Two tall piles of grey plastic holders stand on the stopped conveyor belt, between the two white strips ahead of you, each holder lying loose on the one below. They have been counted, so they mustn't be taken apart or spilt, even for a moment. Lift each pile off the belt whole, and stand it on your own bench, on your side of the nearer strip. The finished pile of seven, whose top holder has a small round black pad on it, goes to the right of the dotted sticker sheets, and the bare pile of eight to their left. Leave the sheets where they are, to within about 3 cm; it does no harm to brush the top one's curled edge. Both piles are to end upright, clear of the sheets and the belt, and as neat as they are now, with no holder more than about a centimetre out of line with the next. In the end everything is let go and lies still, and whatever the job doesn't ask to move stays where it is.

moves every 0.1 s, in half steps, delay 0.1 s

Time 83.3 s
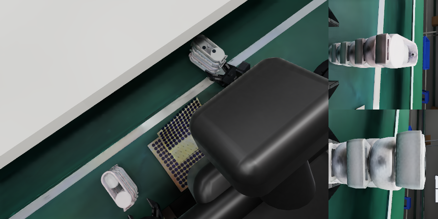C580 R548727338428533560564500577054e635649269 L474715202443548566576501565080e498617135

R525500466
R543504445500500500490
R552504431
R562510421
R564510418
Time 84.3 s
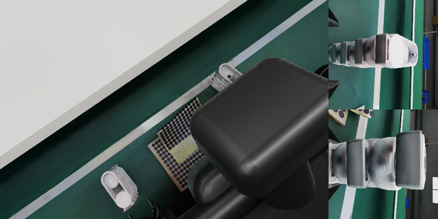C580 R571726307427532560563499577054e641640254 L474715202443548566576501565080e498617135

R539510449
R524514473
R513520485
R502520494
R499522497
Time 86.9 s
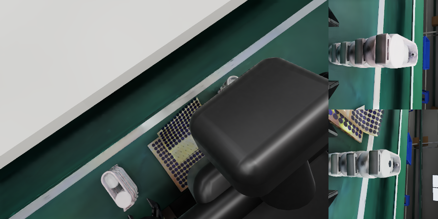C580 R591715287428532561564500576078e647626245 L474715202443548566576501565080e498617135

hold
hold
hold
hold
hold
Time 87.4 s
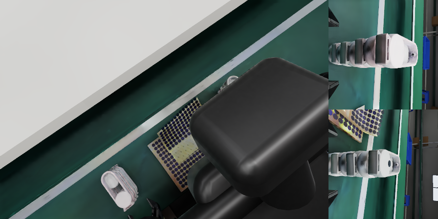C580 R591715287428532561564500576078e648626245 L474715202443548566576501565080e498617135

hold
hold
hold
hold
hold
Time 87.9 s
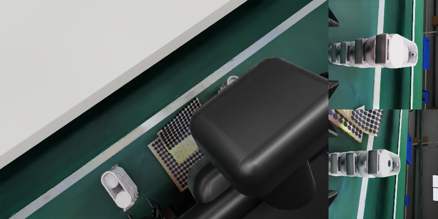C580 R591715287428532561564500576078e648625245 L474715202443548566576501565080e498617135

hold
hold
hold
hold
hold
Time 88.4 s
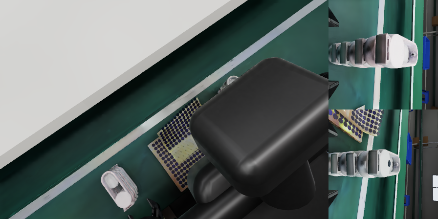C580 R591715287428532561564500576078e648625245 L474715202443548566576501565080e498617135

done
